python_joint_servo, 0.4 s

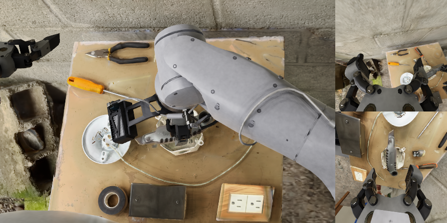R joints -34 -66 18 -91 -39 -44 76, 346 -14 108, -7 23 -97, 96 30 0, 85. L joints 90 -84 -92 -128 78 -6 -63, 456 236 267, 82 -13 -56, -15 -99 0, 121. Camera 106 -192 956, 29 22 -93, 9 -98 -20
right.servo_j([-0.587, -1.148, 0.306, -1.593, -0.687, -0.775, 1.330])
right.gripper.move(0.085)
left.servo_j([1.565, -1.475, -1.613, -2.227, 1.367, -0.108, -1.097])
left.gripper.move(0.121)

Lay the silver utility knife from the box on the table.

right.servo_j([-0.543, -1.154, 0.206, -1.552, -0.724, -0.742, 1.228])
right.gripper.move(0.064)
